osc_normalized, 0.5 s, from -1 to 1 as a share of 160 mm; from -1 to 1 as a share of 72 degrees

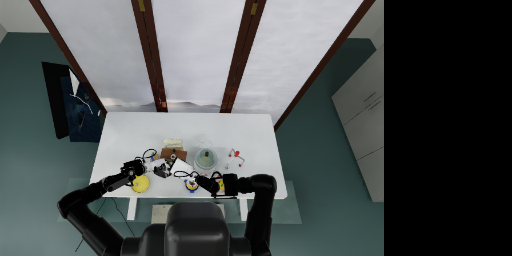R 366 84 182, -6 58 -82, 43 75 50, 25, tips -53 128 178, -58 176 195, -58 128 143, -77 133 132, -96 140 122. L 361 88 174, -32 -82 -47, 92 -16 -35, 15, tips 38 119 197, 41 171 209, 43 126 150, 64 130 145, 85 133 139. Camera 22 -6 1269, 49 -1 -87, 0 -100 1

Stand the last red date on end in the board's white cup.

[-0.001, -0.002, -0.006, 0.000, 0.001, -0.006, 1.00, 0.002, 0.015, -0.006, -0.003, -0.030, -0.003, 0.000, 0.000, 0.000, 0.000, 0.000, 0.000, 0.000, 0.000, 0.000, 0.000, 0.000, 0.000, 0.000, 0.000, 0.000, 1.00, 0.000, 0.000, 0.000, 0.000, 0.000, 0.000, 0.000, 0.000, 0.000, 0.000, 0.000, 0.000, 0.000, 0.000, 0.000]
